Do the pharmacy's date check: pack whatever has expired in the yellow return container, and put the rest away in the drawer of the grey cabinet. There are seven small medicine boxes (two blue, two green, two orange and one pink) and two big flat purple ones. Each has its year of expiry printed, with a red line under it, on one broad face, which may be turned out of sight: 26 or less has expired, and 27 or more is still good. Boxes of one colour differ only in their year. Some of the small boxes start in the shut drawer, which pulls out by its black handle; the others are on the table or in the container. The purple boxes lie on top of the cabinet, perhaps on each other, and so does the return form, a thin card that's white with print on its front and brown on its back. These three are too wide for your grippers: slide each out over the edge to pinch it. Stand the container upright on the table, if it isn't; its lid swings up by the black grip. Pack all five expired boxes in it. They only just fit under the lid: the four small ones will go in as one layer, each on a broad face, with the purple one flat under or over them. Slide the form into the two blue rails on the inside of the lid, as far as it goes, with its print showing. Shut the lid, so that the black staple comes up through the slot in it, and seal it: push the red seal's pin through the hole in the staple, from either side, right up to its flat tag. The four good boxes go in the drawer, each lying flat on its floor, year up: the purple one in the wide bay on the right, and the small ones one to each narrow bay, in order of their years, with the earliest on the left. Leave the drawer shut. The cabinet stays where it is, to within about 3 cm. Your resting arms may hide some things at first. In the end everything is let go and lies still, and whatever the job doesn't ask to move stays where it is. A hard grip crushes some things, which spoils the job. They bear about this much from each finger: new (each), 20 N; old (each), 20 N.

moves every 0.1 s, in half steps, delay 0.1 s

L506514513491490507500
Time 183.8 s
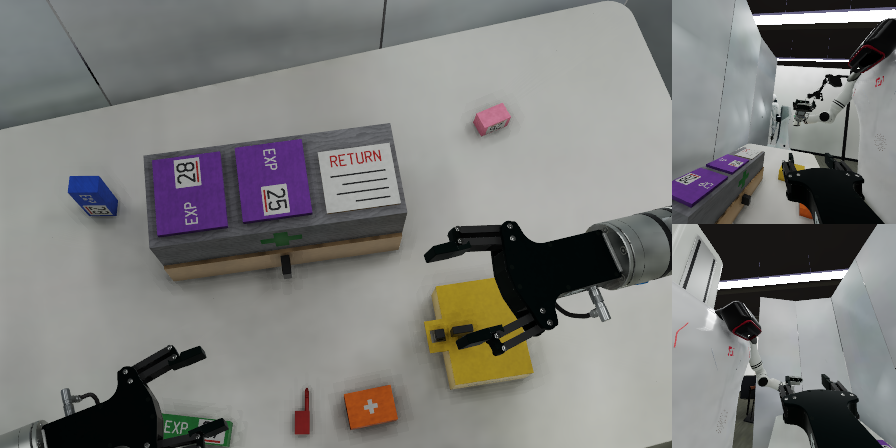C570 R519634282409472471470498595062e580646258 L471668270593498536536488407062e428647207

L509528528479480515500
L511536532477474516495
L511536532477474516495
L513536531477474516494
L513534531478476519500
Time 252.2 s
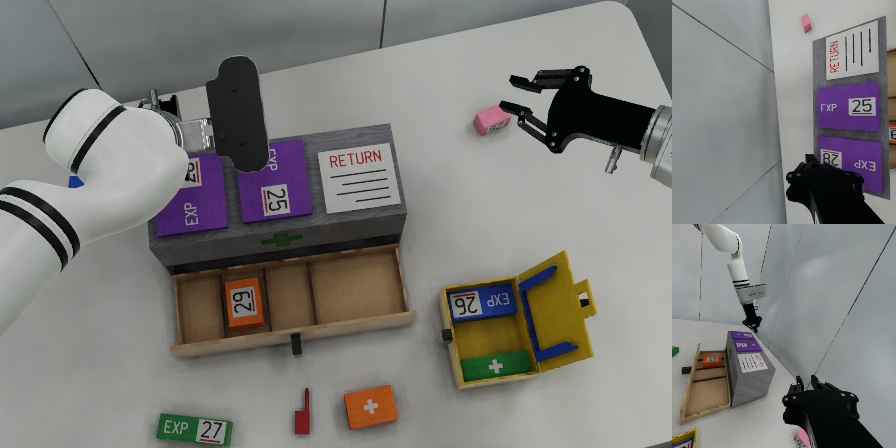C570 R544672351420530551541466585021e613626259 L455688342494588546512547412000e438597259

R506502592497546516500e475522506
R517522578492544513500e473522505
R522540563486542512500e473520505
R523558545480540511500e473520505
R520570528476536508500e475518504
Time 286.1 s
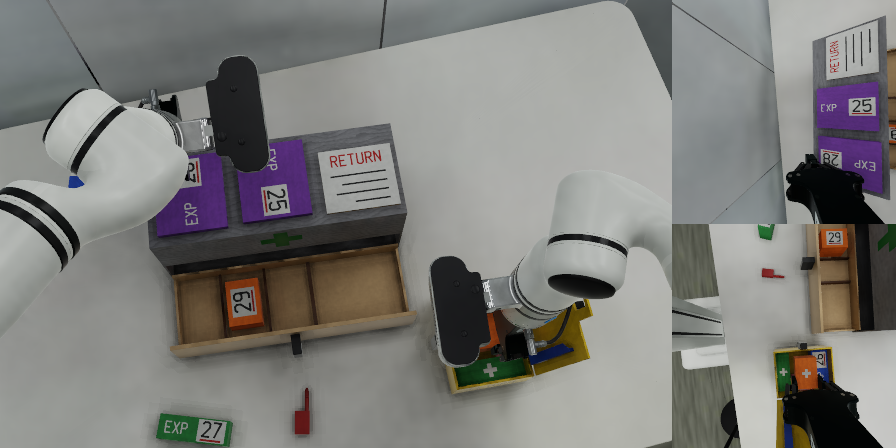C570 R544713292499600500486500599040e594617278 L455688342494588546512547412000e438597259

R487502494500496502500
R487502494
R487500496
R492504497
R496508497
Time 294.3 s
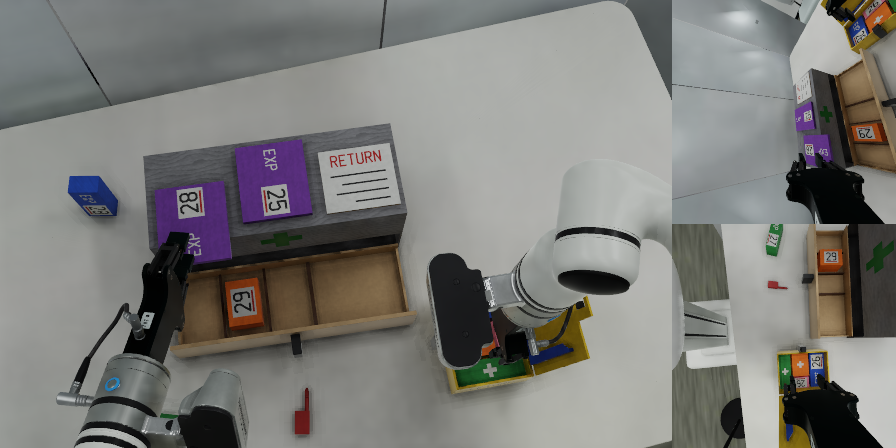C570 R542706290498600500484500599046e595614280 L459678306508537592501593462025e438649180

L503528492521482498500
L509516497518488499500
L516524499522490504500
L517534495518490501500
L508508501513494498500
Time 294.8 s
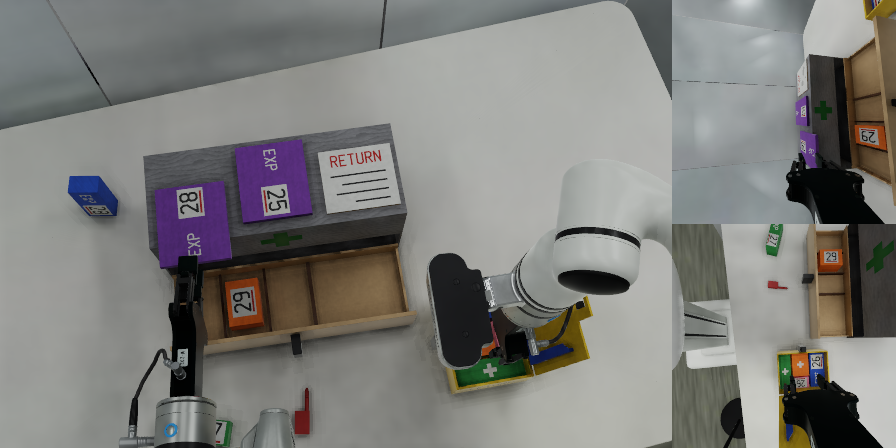C570 R542706290498600500484500599046e595614280 L461687304493516598502599484025e463651174

L510508502510496502500
L510510500512496502500
L512514500510498502500
L508506501510496502500
L508508501508496501500
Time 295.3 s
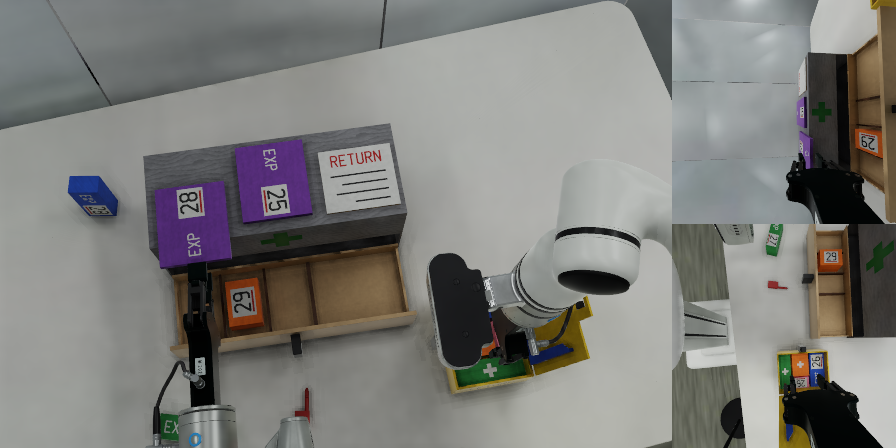C570 R542706290498600500484500599046e595614280 L462690304488506599501600494025e459654181

L508506501508498501500
L508506501508498501500
L508506501506498501500
L506502503
hold
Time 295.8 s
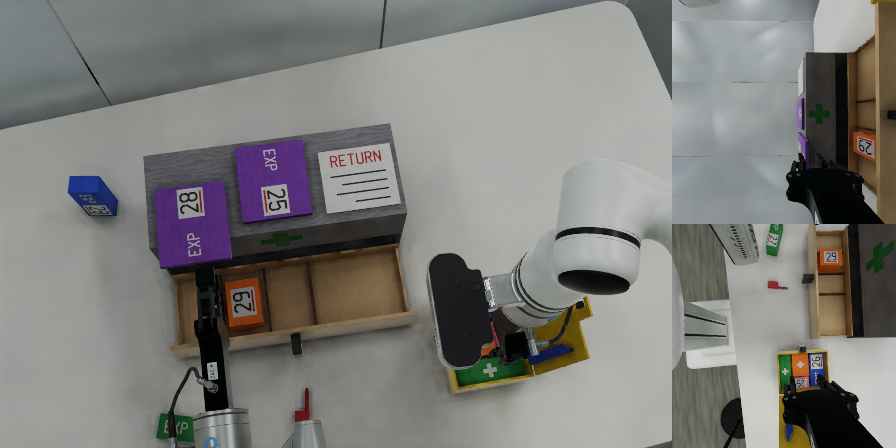C570 R542706290498600500484500599046e595614280 L464693304486500599500600500025e455655189

hold
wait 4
L500502510
L500502520
L501498516
L500498514
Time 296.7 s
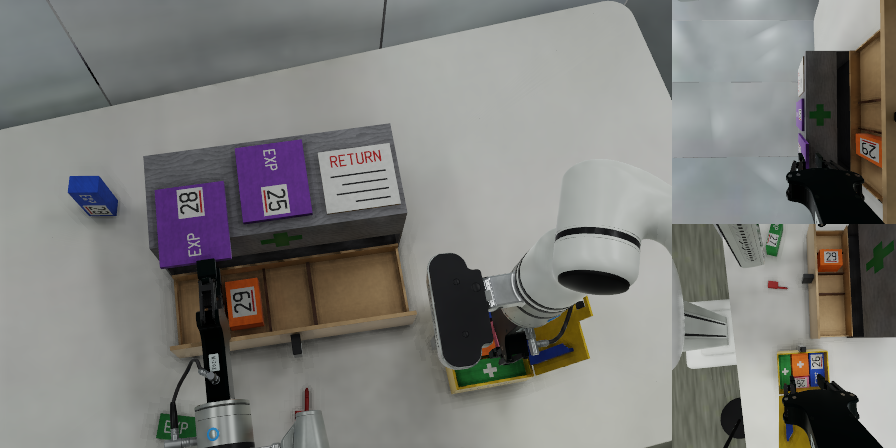C570 R542706290498600500484500599046e595614280 L464693306486500599500600500025e454656192

L497500516e488500524
L497498516e487500526
L499498508
L499500506
L498502510
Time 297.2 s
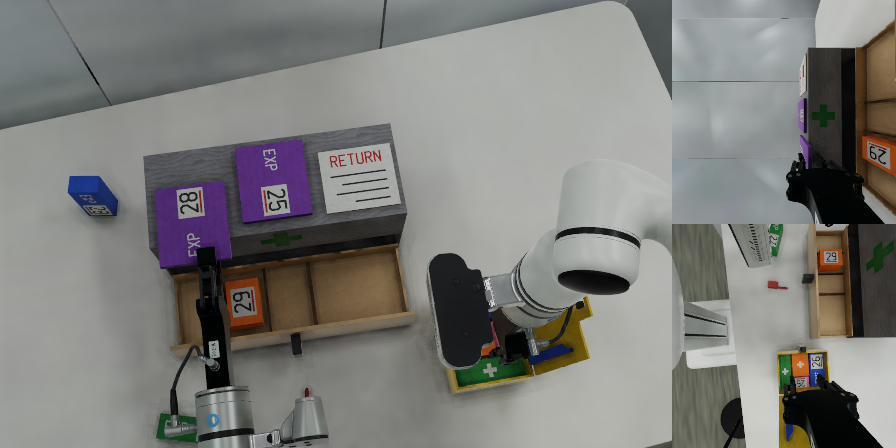C570 R542706290498600500484500599046e595614280 L464693309486500599500600500025e452656196

L496500511
L496500511e490498523
L497500508500500500494e488498520
L497498504502500502494
L500500500502500502488
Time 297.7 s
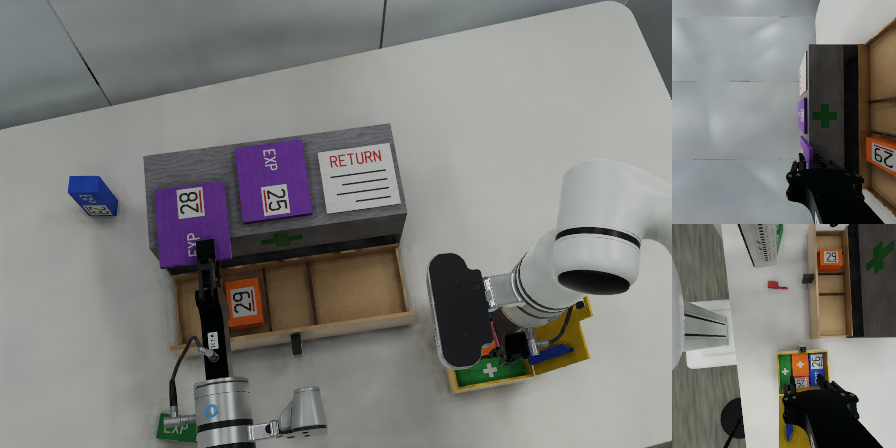C570 R542706290498600500484500599046e595614280 L463693311486500599500600500022e451656200

L502500500500500500489
L502498500500500500491
L500498500500500498494
hold
hold
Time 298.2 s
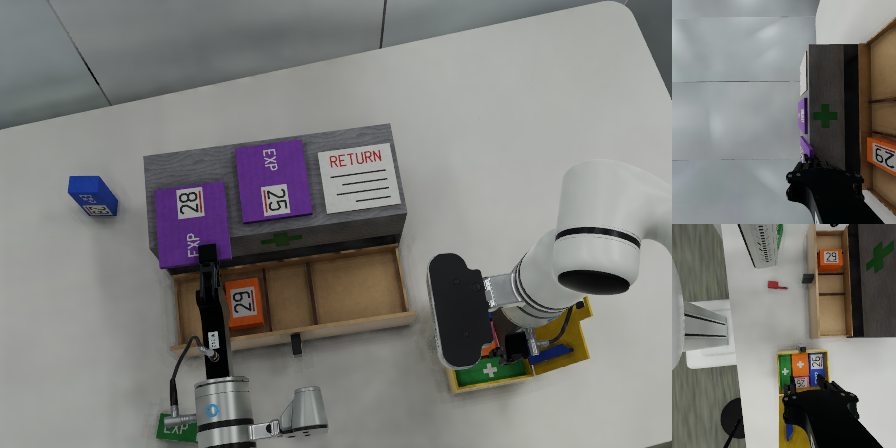C570 R542706290498600500484500599046e595614280 L463693312486500599500600500007e450656199

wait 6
L505482497498502502500
L508464491496504501500
L511464484489512502500
L516472480483518505500
L520476479478524508500e438476451
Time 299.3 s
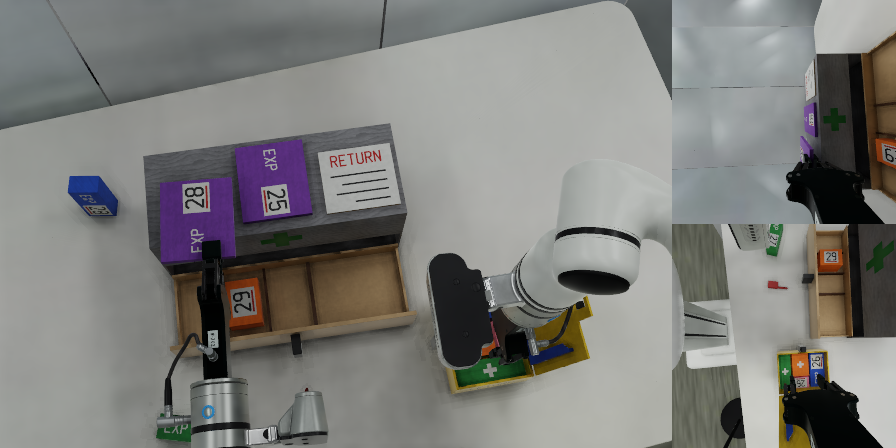C570 R542706290498600500484500599046e595614280 L466685310492505600497600495007e445654192

L522476479476526508500e443472454
L524476478475528506500
L526476476475528506500
L528476477473528503500
L532476481473528503500
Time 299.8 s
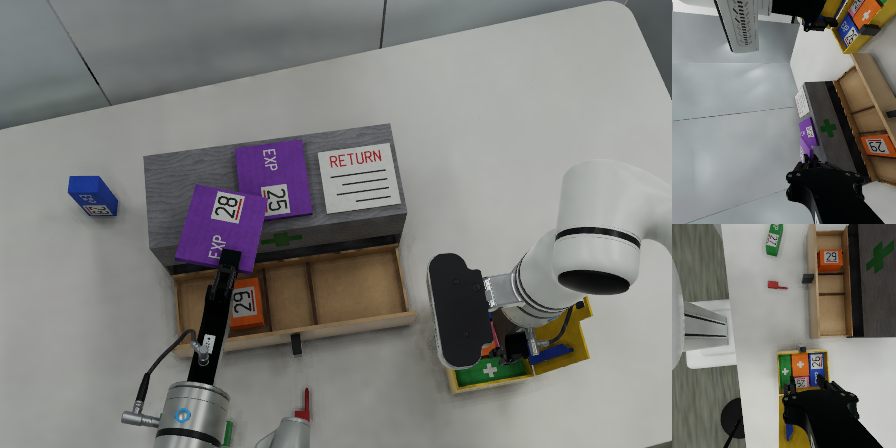C570 R542706290498600500484500599046e595614280 L473678304515526595484596476007e430646185

L529474485474530508500
L526472488476530510500
L523470494476530512500
L525470494476530512500
L524468492478530512500
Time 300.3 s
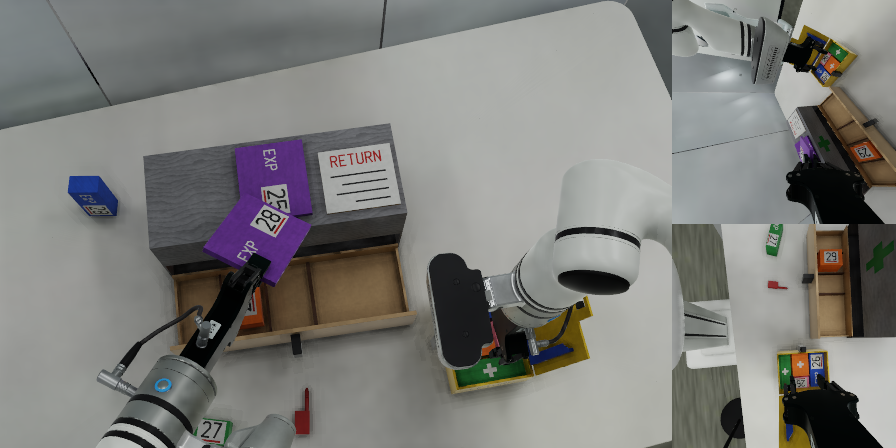C570 R542706290498600500484500599046e595614280 L481671300536549579470586459007e405622211

L526466488480530513500
L528466480478530512500
L530466477478530510500
L529478485482528509500
L531492487484530507500
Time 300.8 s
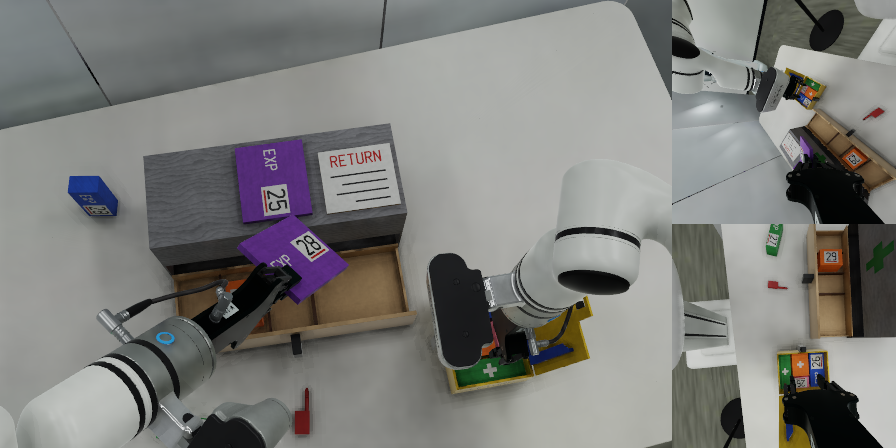C570 R542706290498600500484500599046e595614280 L490665294550570551449572453007e406583232

L533518498489532504500
L539534511497528504500
L525526506496520501500
L521536506492520497500
L517554519493520495500
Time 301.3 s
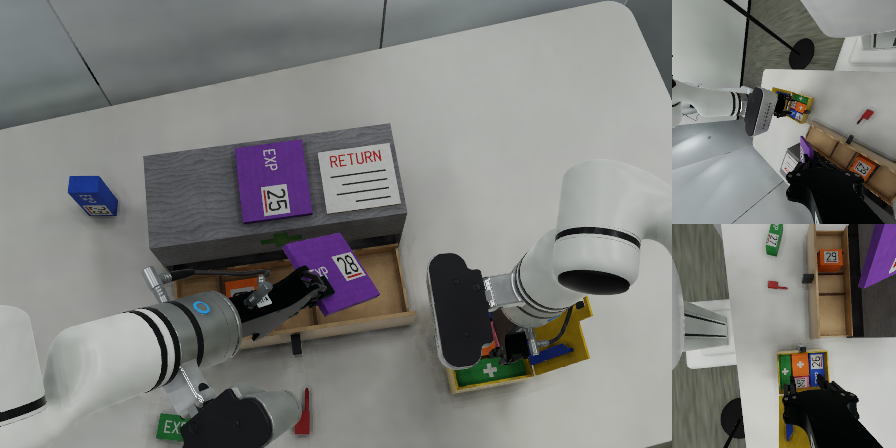C570 R542706290498600500484500599046e595614280 L496671294557573538436568465007e416575242

L522568514489524492500e458688485
L527576511486528489500e482688487
L534582502486528487500e517666497
L538574501490524488500e539622507
L527548499493514493500
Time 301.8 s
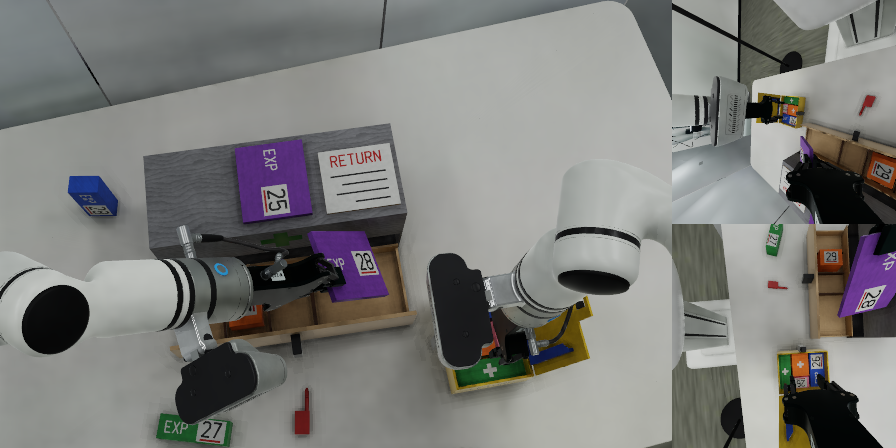C570 R542706290498600500484500599046e595614280 L500687300564573524430569479007e414606242

L522534502497510495500
L515534509500512498500
L515532507498512498505
L517524505498510498500
L516518503498506498500
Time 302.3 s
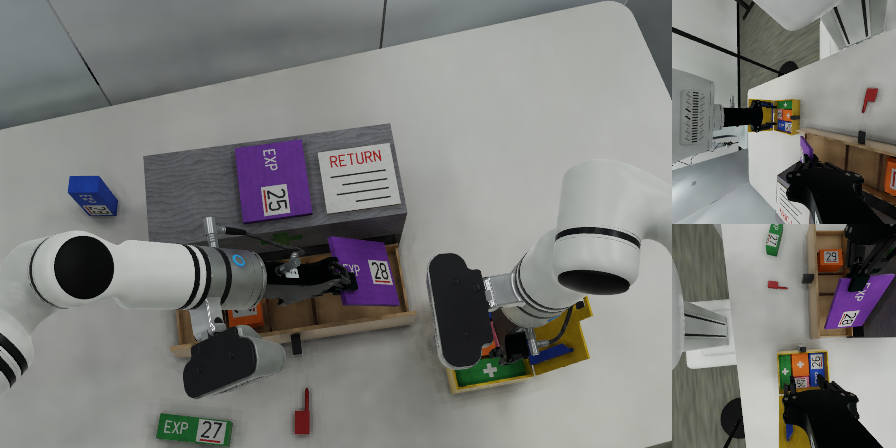C570 R542706290498600500484500599046e595614280 L503697302568572515430570485007e423618245

L512514502498506498500
L508510503
L510508504500504500500
L508510503500506500500
L508510503
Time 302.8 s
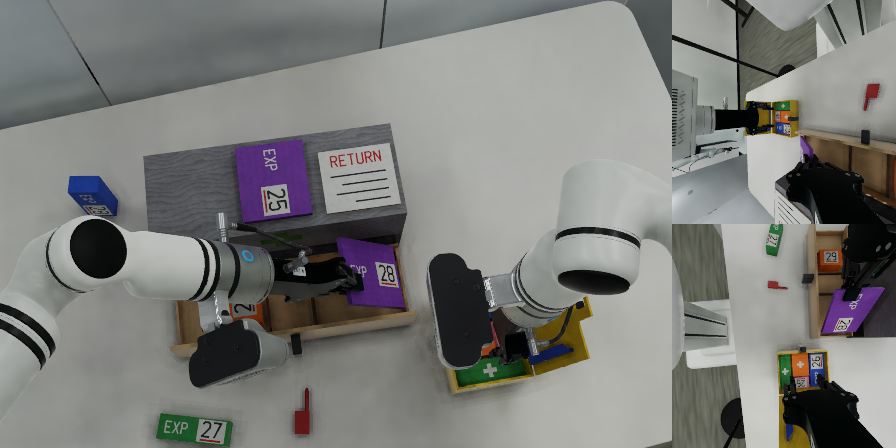C570 R542706290498600500484500599046e595614280 L505701302569571512430570488007e429621247

L510508502500504498500
L508504501
L504500501
hold
hold
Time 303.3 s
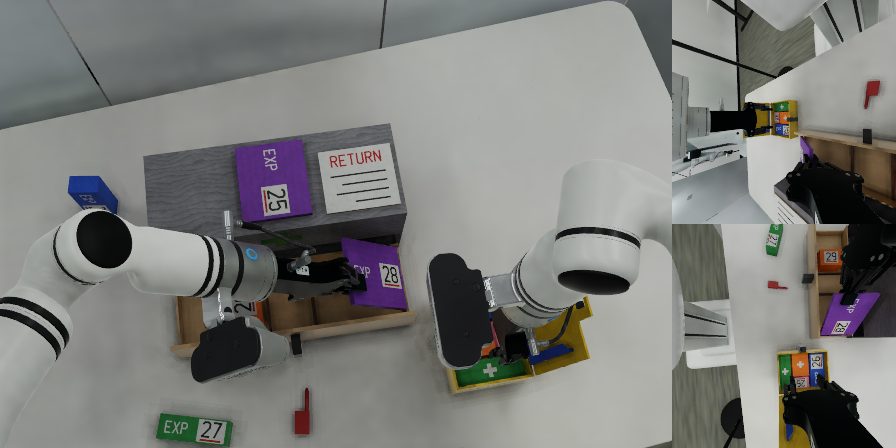C570 R542706290498600500484500599046e595614280 L505702303570571510430571490007e432622248

hold
L502508500
L500518500
L500514498
L502512498
L502514500
L502514498
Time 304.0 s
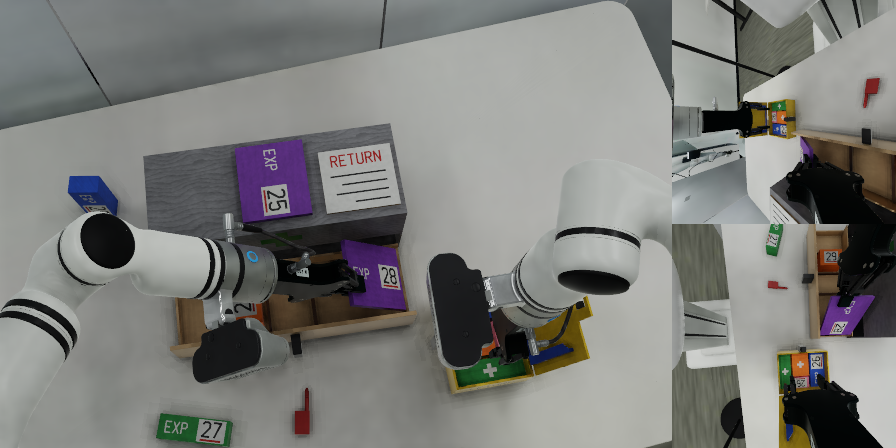C570 R542706290498600500484500599046e595614280 L505706303570571510430571490007e434624248

L502506498
L502506498
L502510500
L502512498
L502510498
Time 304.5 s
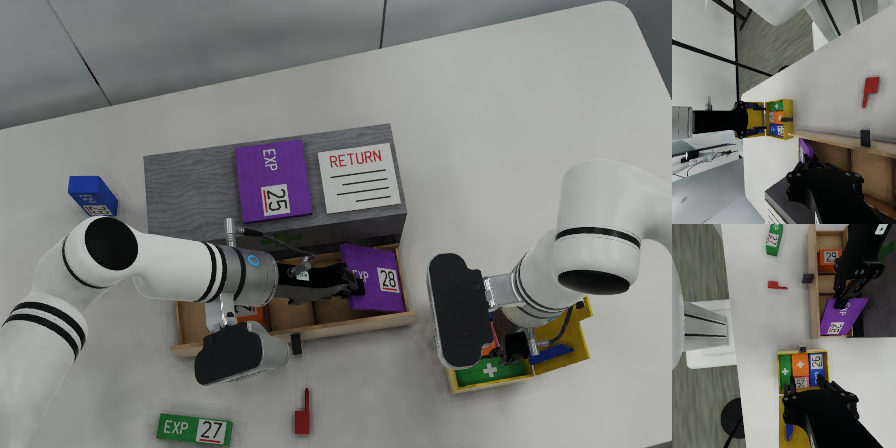C570 R542706290498600500484500599046e595614280 L505708303570571510430571490007e436625249

L502506500498500500537
L502502500498500500537
L504498499500500500526
L502500498500500500507
hold
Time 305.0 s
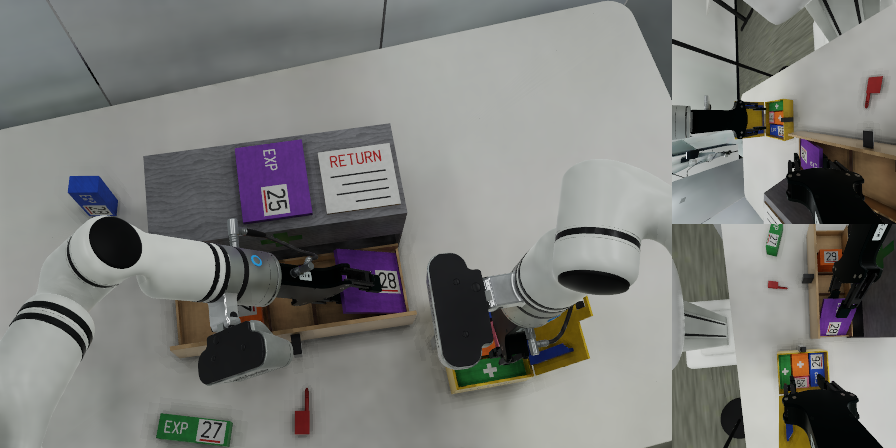C570 R542706290498600500484500599046e595614280 L506709303570571510430571490042e437626249

hold
hold
hold
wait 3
L484482497
L470462497
